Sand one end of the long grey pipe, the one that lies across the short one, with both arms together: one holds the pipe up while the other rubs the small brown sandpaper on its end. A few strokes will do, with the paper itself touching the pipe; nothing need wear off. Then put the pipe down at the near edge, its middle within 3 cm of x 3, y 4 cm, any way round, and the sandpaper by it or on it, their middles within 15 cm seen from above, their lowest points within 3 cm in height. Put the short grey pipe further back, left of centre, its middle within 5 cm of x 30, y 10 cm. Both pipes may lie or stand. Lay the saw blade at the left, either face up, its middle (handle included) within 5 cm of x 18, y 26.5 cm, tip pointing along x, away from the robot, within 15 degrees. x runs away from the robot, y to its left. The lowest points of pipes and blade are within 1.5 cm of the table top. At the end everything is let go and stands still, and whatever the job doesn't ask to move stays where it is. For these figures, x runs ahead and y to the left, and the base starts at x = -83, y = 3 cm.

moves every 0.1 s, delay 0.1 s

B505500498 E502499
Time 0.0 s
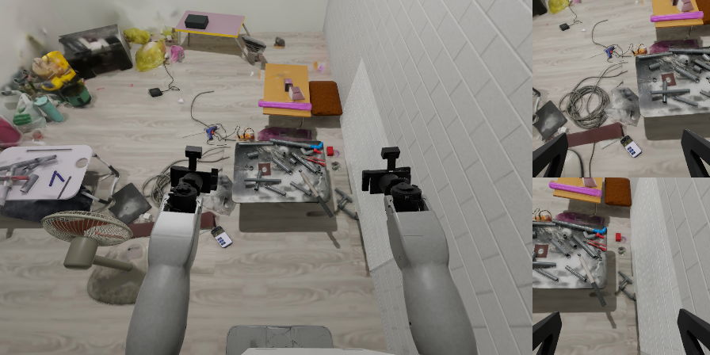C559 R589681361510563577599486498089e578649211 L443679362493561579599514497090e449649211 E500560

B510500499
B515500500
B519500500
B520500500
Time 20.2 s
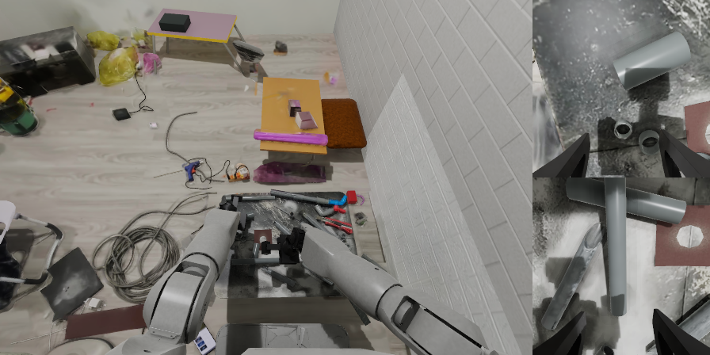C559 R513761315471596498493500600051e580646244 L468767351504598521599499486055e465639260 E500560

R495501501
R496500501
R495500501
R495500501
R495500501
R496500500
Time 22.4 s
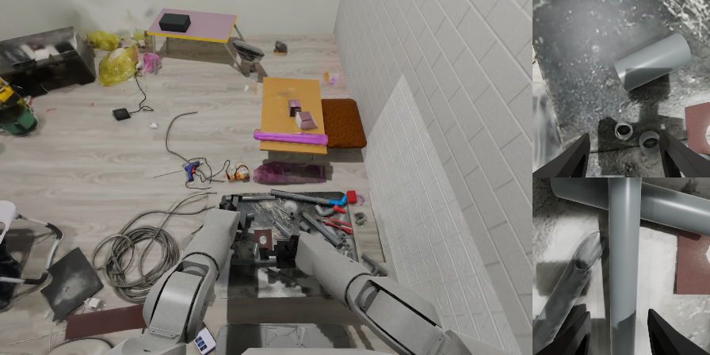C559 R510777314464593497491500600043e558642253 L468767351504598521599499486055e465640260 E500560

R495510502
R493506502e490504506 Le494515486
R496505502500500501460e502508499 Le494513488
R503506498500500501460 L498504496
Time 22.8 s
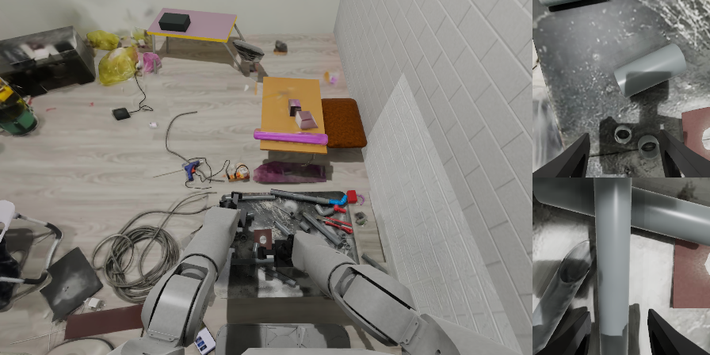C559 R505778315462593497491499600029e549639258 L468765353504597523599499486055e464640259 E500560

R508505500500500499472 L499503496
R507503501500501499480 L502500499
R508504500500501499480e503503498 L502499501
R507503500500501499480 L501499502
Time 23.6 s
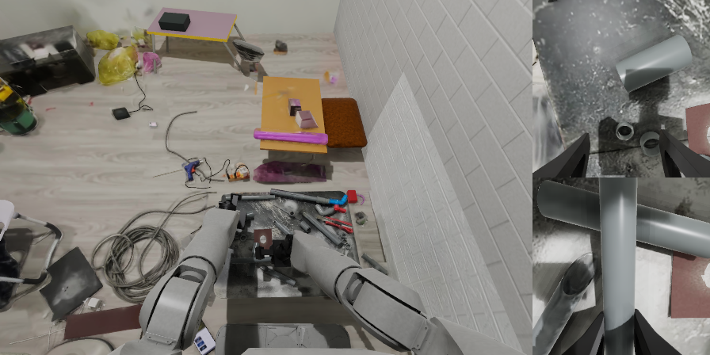C559 R505775315463593497491500600021e559642253 L467765351504598522599499486055e463641258 E500560

R516480496500503501490e547515470 L504501498
R524484493500507501490e544513467 L508501496501500500500
R534495484500511501490 L517500491
R539503477499512501490 L523501486501500499500
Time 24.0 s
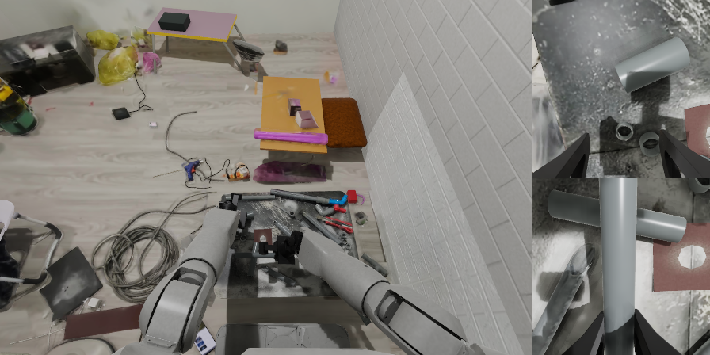C559 R511766314461592501499499600021e575646243 L468764351503597523599501486055e464642255 E500560

R536505482500510500490 L525502487
R535503486500510500490 L527501487501500498500
R533499488500512502490 L527499487
R529498490501511502490 L524498491502500499500
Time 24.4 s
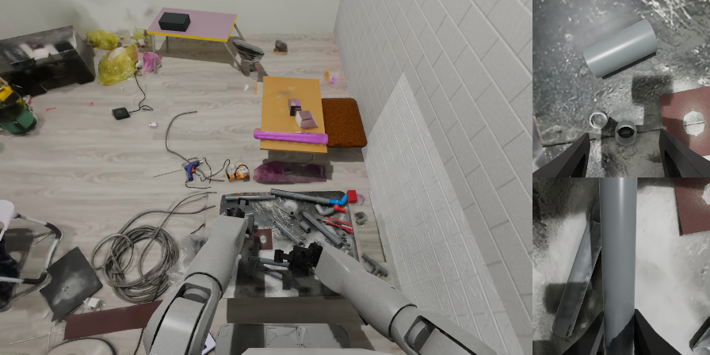C559 R524767308460591507515499599021e586648232 L477764346503597524599500486055e467645247 E500560

R535502486500510501490 L525500488
R537503483500511501490 L525500488502500499500
R533502485500510501490 L522500489
R534502485500511500490 L519501491e501504491
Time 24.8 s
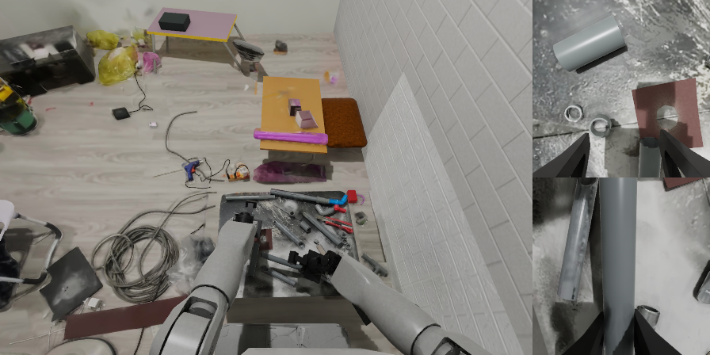C559 R536768303460591513530499595021e594647222 L485763342504596526599500486055e469646242 E500560

R533500486500512501490 L513501495e498503495
R530499488500510501490 L506500498
R528502486500508501490 L498499502
R524501490500508500490
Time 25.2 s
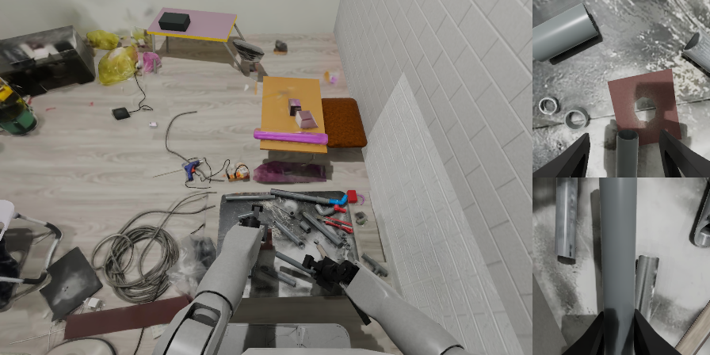C559 R548768299461590519543500590021e600647214 L489763340505596526599499485055e470647239 E500560

R519500493500507500490
R515499494500505501490
R512499496501504501490
R512499497501503500490
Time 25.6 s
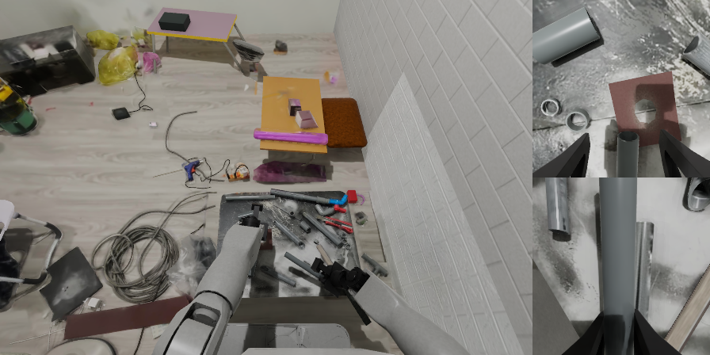C559 R554768296462590522551500586021e603646209 L489763340505596526599499486055e469647239 E500560

R510500498500502500490 Le493502500
R509499499500502500490 Le492502501
R509499500501503500490 L498502500
R510499499501503500490 L498501502
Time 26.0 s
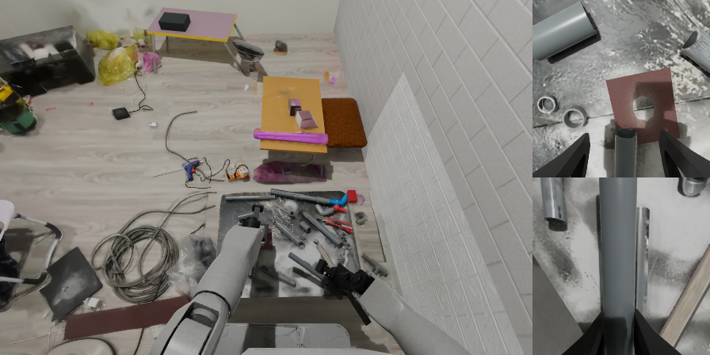C559 R556767295463590524553500585021e604645207 L488764339505597526599499486055e468647239 E500560

R508500497
R505500499 L502501500
R503499503
R502498504 L501502499
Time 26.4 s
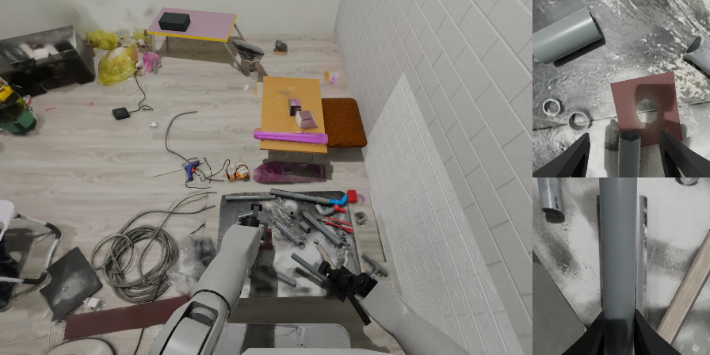C559 R557768294463590524554500584021e604645206 L489763340505596526599499486055e468647240 E500560

R502498503
R502499503
R502500502
R502501501
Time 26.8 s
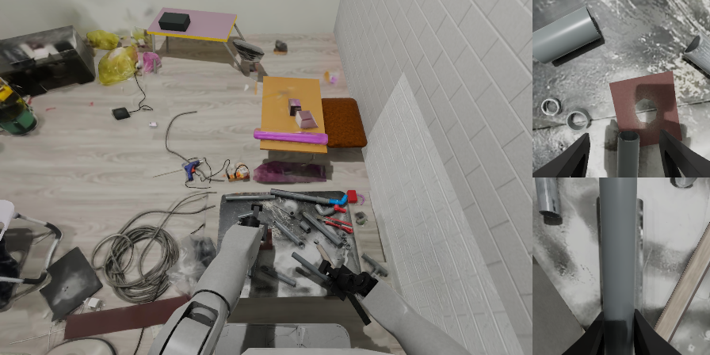C559 R558767295463590524554500584021e604645206 L489763340505596526599499486055e468647240 E500560

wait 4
L500505500498500500500
L500509500496500501500
L501517502492500501500
L506523504489500501500
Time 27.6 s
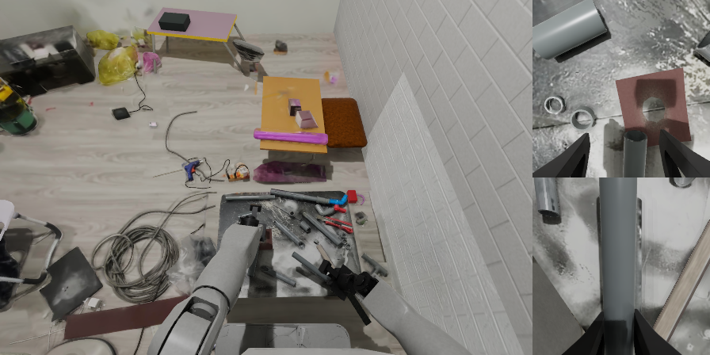C559 R558767295463590524554500584021e605645206 L486767339502598521599501486055e470645246 E500560

L509525507487500501500
L509525509489500501500e529481571
R500503499 L508519508489500501500e522490555
R501507495 L506517504492501501500e515500537
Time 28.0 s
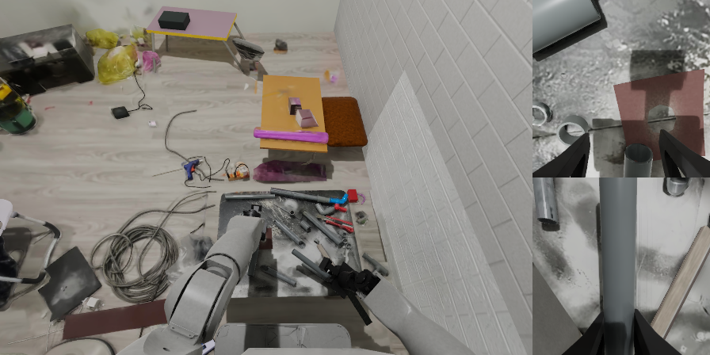C560 R554763295463589526555499584021e603645202 L484773339501600508599501486055e471638262 E500560

R500504496 L506516504495500500500e508510519
R499498500 L504516503501500499500
R500497503 L504518497504500499500
R500496502 L502515493504501499500e506500504
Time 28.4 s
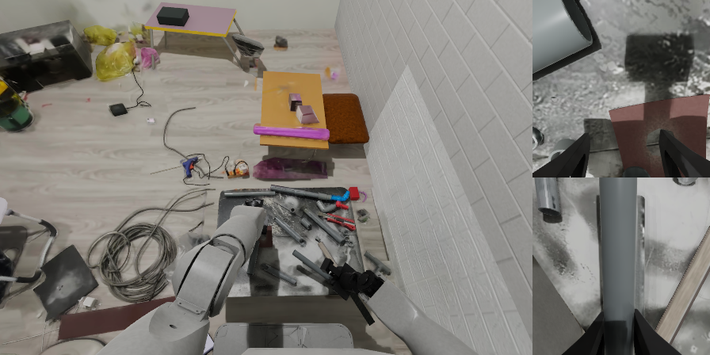C560 R558759286463589524554500584021e610642193 L487770335501600509599500487055e478631262 E500560

R499495501 L503510494502501499500
R499496500 L506506495
L506505496
R501501497 L503506493499500500460e503499502
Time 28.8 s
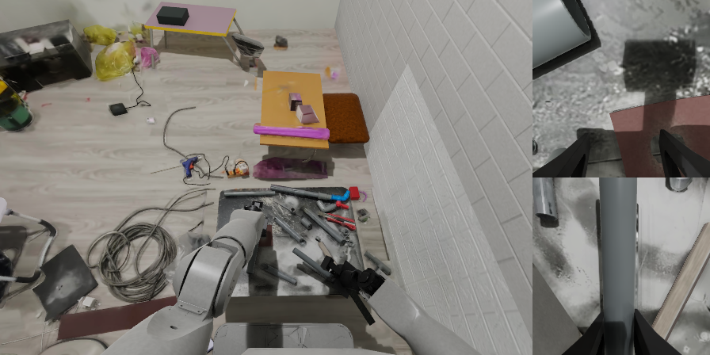C560 R558757290463589525555499583021e610643196 L489772339502599512599500485055e479632266 E500560

L502505492498500500460
L501504494499500501460
L501505493499500500481
L501505494499500500492
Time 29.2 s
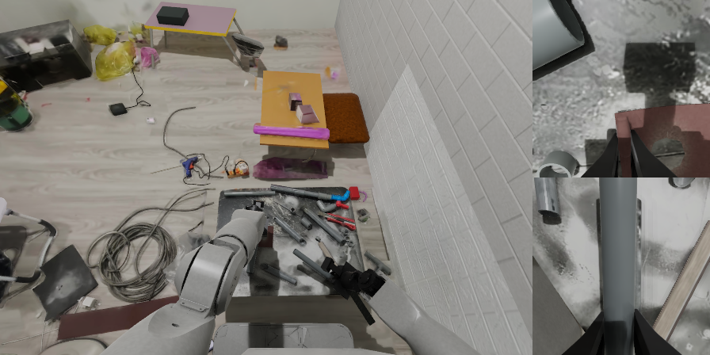C560 R558757290463589525555499583021e610643195 L489772339502599512599500485009e479631267 E500560

L501504495499500500492
L500503495499500500492
L500501496500500500492
L500500496502500500492
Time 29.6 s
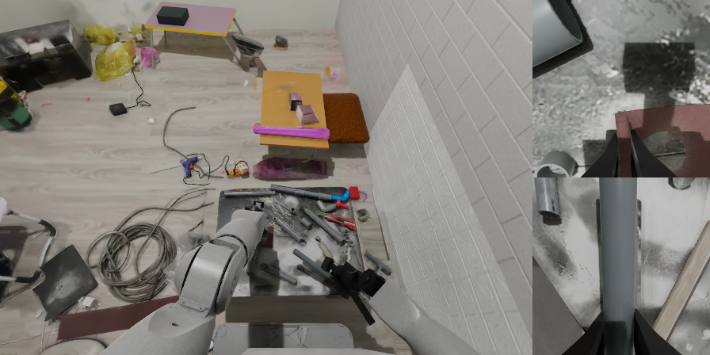C560 R558757290463589525555499583021e610643195 L490771339501599511599500485009e478634263 E500560

L498497495506500499492e471535447
L496490498508501499492e466531448
L493480503512504498492e459529444
L492473505515507498492e459525444
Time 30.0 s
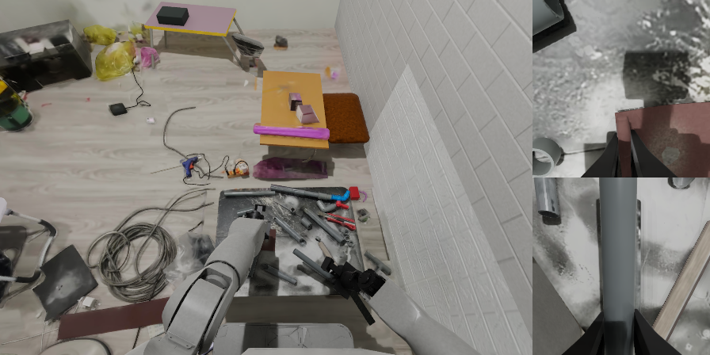C560 R558757290463589525555499583021e610643195 L491769336505598519599498483009e469643247 E500560

R498502501 L493469504516509497492e458519447
R497502502 L495467503516511496492
R488503507 L494468503513513495492
R478503513499500500490 L492469504511514494492
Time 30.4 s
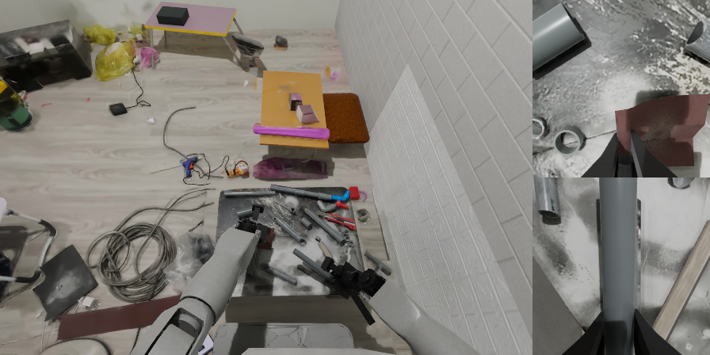C560 R559757290464590525555499583021e609643197 L490759334514593535595497469009e454649230 E500560

R469503521499501499490 L491469507508514493492
R460502522 L491471508506514494492
R461501519 L493477508505511496492
R469502514 L496481508504509497492
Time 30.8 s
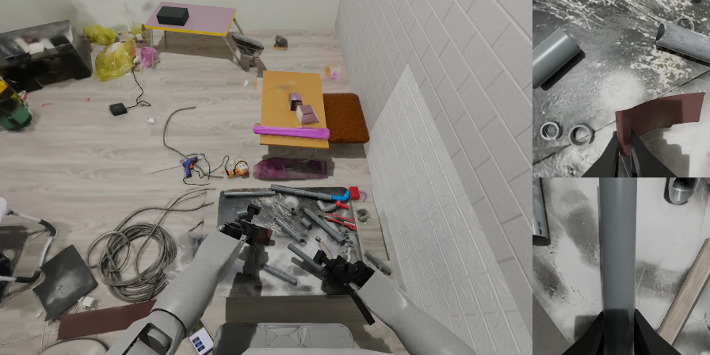C560 R549758297465591524556500583021e604646202 L486752333529589536588491452009e441648225 E500560

R478503512500500499490 L500482507503507496492
R481503510 L502482508503507496492
R479501510 L502484509504506497492
R480501509 L500486508503505498492
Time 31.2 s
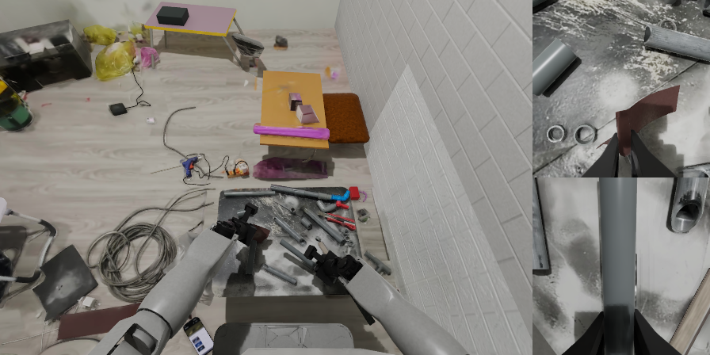C560 R545759300467591523556500583021e599647206 L486748333536587535583488445009e434647225 E500560

R484502506 L502487508503504499492
R486501505 L503488508503503499492
R486501505 L504487508503503498492
R485501506 L504487507503504498492
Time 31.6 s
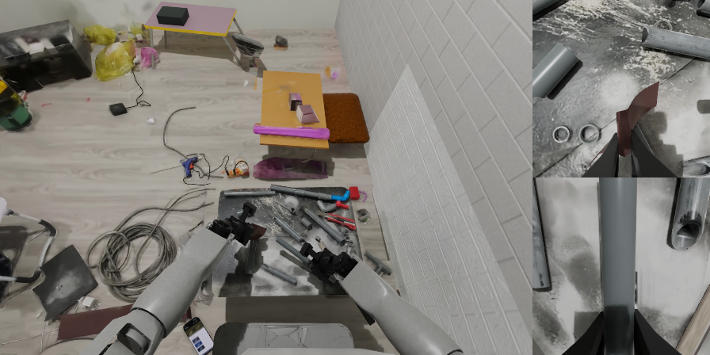C560 R542760302466591523556500583021e596648208 L485747333539586534580487442009e431646225 E500560

R485501506500499500490 L503488507503504498492
R487500504 L503490508502502499492
R489500503 L504491508
R491501501 L505491508
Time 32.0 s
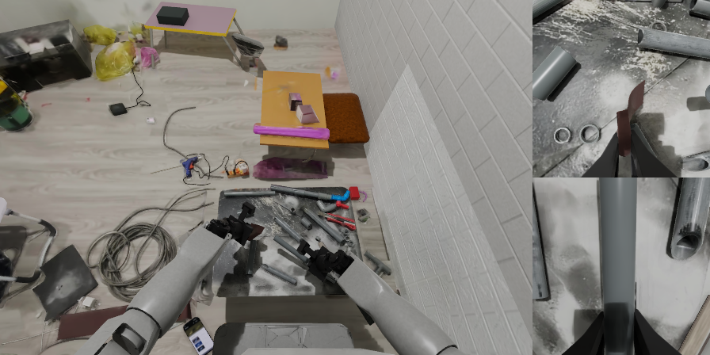C560 R541760304467591523556499583021e595648209 L484746333540585534579487440009e430646225 E500560

R492501500 L506491508
R491501500 L506492507
R491500501 L504494506
R493501500 L502497503
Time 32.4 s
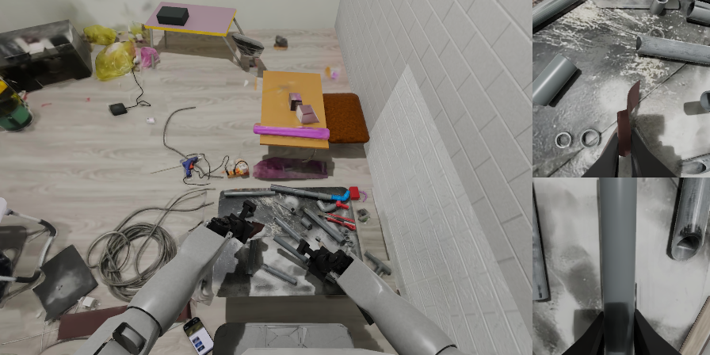C560 R540760303466591523556500583021e595648209 L486743335541584535578487439009e430646226 E500560

R496501501
hold
hold
hold
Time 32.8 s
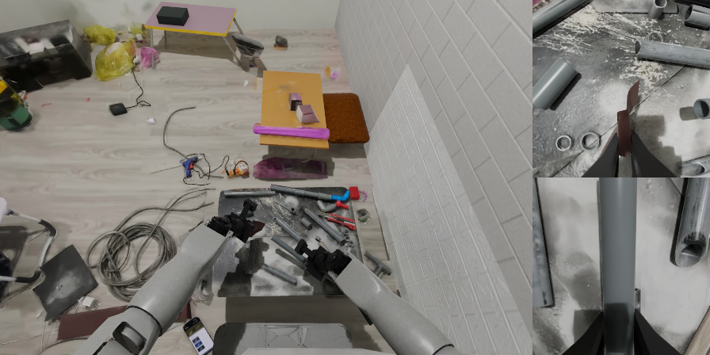C560 R539760304466591523556500583021e594649209 L486743335541584535578487439009e430645226 E500560

hold
hold
hold
hold
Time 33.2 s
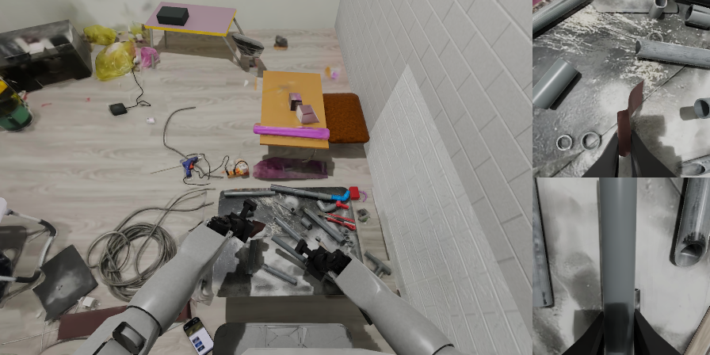C560 R539760304466591523556500583021e594649209 L486743335541584535578487439009e430645226 E500560

hold
hold
hold
hold
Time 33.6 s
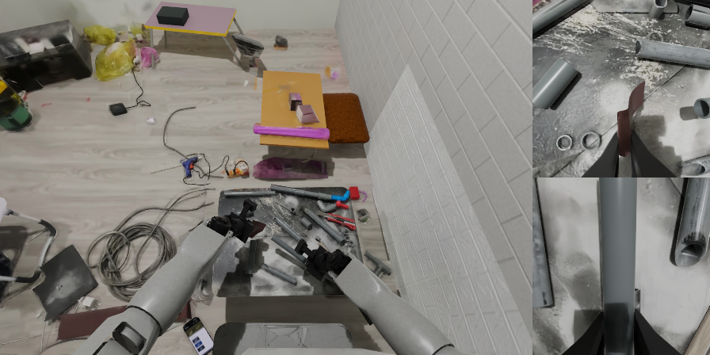C560 R539760304466591523556500583021e594649209 L486743335541584535578487439009e430645226 E500560

hold
hold
hold
hold
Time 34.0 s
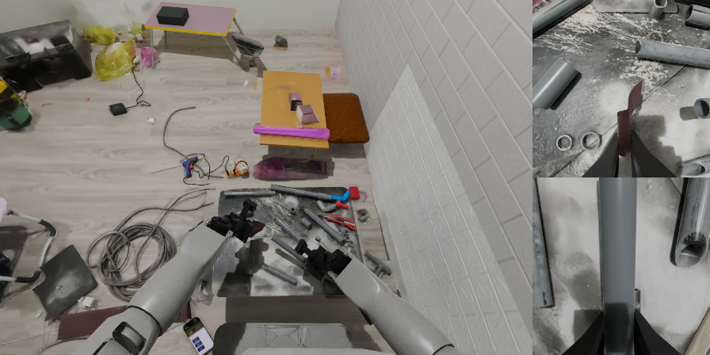C560 R539760304466591523556500583021e594649209 L486743335541584535578487439009e430645226 E500560

hold
hold
hold
hold
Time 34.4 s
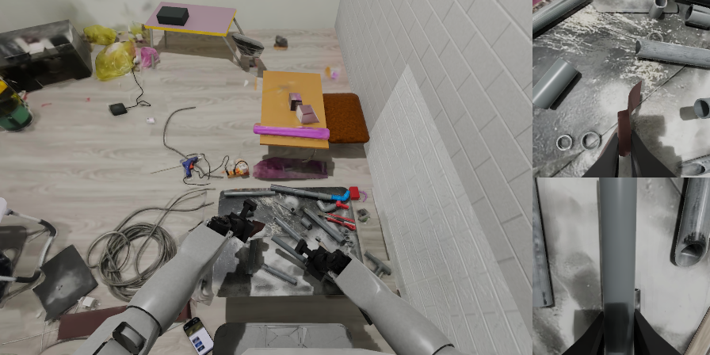C560 R539760304466591523556500583021e594649209 L486743335541584535578487439009e430645226 E500560

hold
hold
hold
hold
hold
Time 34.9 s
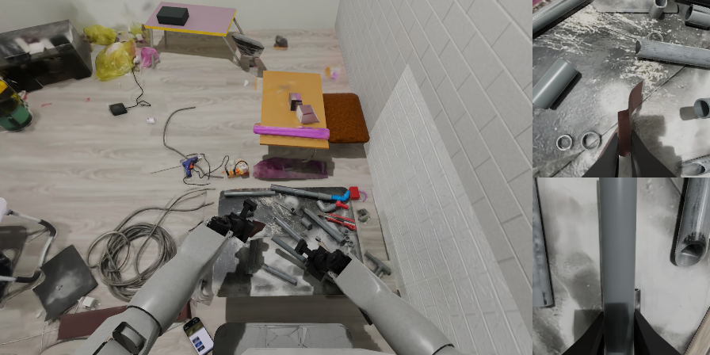C560 R539760304466591523556500583021e594649209 L486743335541584535578487439009e430645226 E500560

L500502500
hold
hold
hold
hold
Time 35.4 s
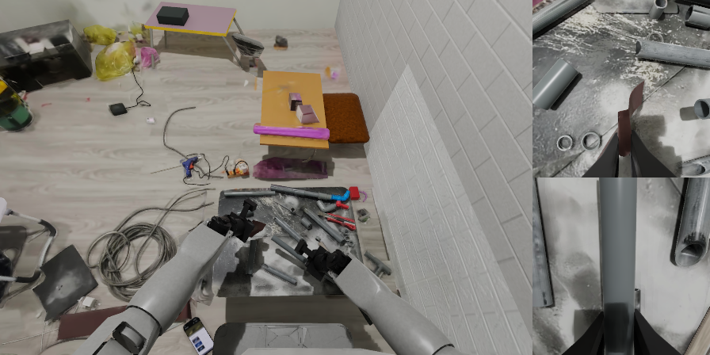C560 R539760304466591523556500583021e594649209 L486743335541584535578487439009e430646225 E500560

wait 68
L508501495
L516500490
L528499484
L537500478
L533501481
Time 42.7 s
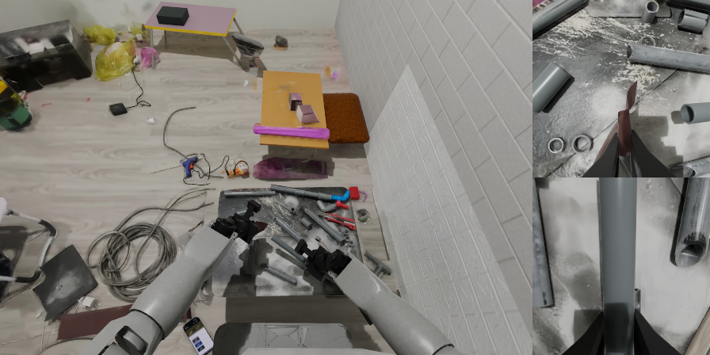C560 R539760304466591523556500583021e594649209 L493742331541584535578488439009e432647223 E500560

L532498485
L532496489
L528495492
L525495494
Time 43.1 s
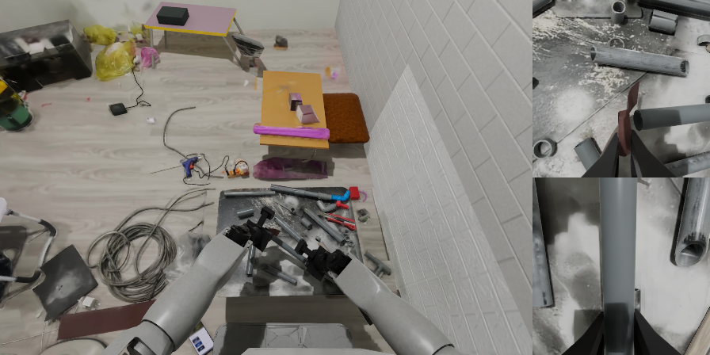C560 R539760304466591523556500583021e594649209 L504740326541584535578487439009e436648220 E500560

L510504492
L497514486
L489519481
L486520479
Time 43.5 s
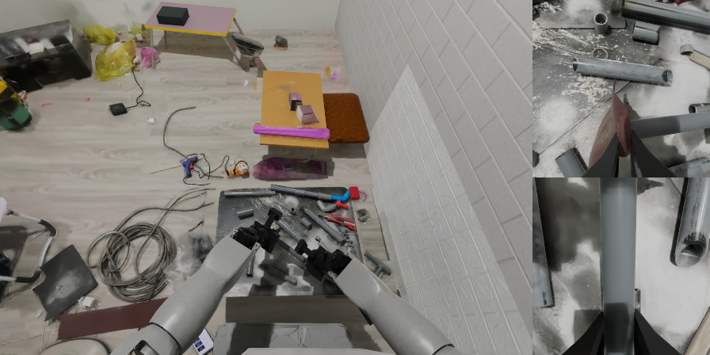C560 R539760304466591523556500583021e594649209 L507742323543583535578486439009e438649218 E500560

L494509493
L504498507
L511490518
L516485524
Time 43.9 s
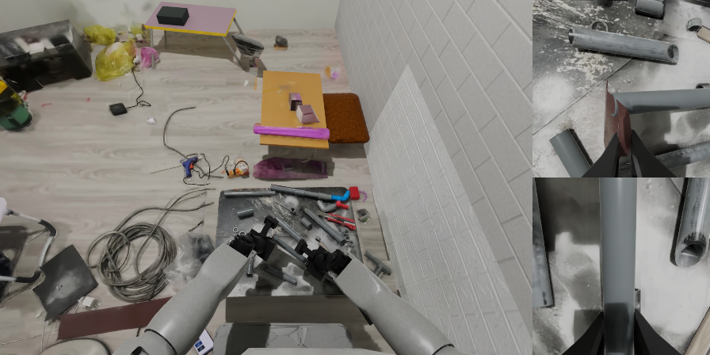C560 R539760304466591523556500583021e594649209 L505744322541585534578486439009e438649217 E500560

L508496509
L498508492
L490517481
L485521476
